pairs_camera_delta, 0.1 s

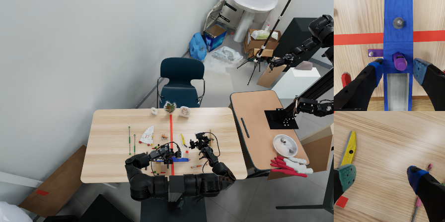R 216 207 1315, -23 -28 93, 94 -31 14, 65. L 23 345 1253, 19 50 85, -1 86 -50, 37. Camera 1329, 1 -50 -87

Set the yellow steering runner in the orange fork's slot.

R: position x=+1 y=-10 z=+4 rotation rx=-0.6 ry=+1.5 rz=+3.8 grip=+1 | L: position x=-3 y=+9 z=+12 rotation rx=-0.2 ry=-1.8 rz=+0.9 grip=-37
